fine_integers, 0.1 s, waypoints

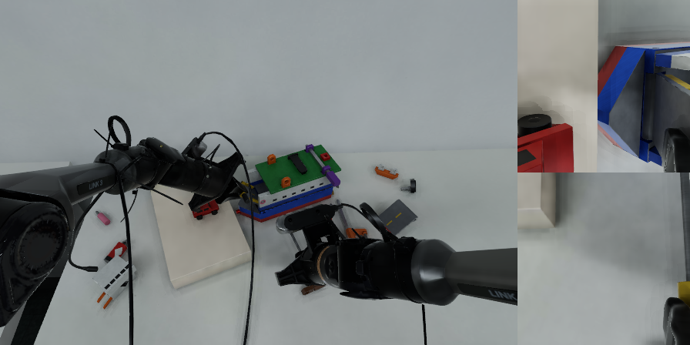R 312 -38 53, 47 17 -86, 33 -94 0, 12. L 462 85 81, 35 -55 -76, 29 -71 65, 4. Camera 37 36 585, 68 1 -73, -1 -100 -3
31219,-3839,5339,-29097,-4893,-7842,1246,46156,8530,8114,23990,5265,3173,421

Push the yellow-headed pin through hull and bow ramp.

31608,-2213,4818,-29044,-5356,-7842,0,46147,8561,8108,23966,5340,3022,0
